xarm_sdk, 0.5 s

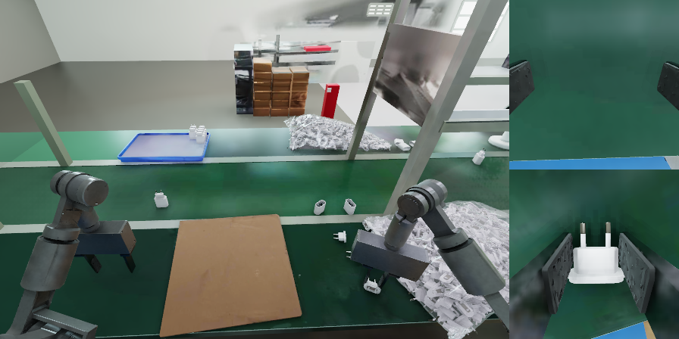R 451 -351 18, 0 0 -100, -40 -91 0, 33. L 472 416 56, -1 -1 -100, 1 -100 1, 94. Base. Camera 57 1 710, 81 0 -58, 0 -100 0
right.set_servo_cartesian([450.7, -351.3, 17.8, 179.8, 0.0, -23.8])
right.set_gripper_position(302)
left.set_servo_cartesian([472.2, 415.6, 56.4, 179.4, 0.8, 0.4])
left.set_gripper_position(847)
base.move(0.0, 0.0, 0.0)

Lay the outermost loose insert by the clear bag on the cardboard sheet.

right.set_servo_cartesian([450.8, -353.5, 17.4, 179.6, 0.0, -23.9])
right.set_gripper_position(244)
left.set_servo_cartesian([472.1, 415.4, 56.4, 179.4, 0.8, 0.4])
